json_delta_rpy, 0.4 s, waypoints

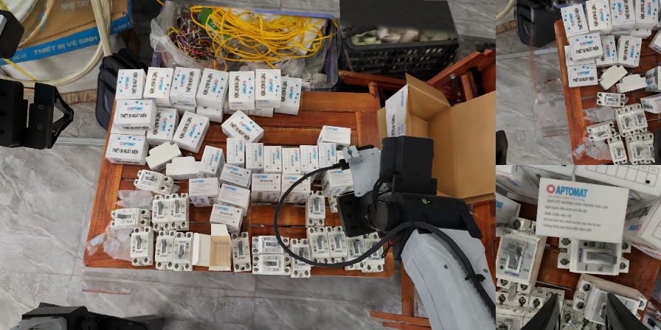R 295 -196 89, 31 9 -95, 39 -92 4, 31. L 276 270 323, 50 1 -87, 0 -100 -1, 98. Camera 103 -36 703, 36 6 -93, 17 -99 0

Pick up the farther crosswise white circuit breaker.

{"right": {"position": {"x": 9.7, "y": -4.0, "z": 5.6}, "rotation": {"roll": 1.1, "pitch": 1.1, "yaw": -4.9}}}
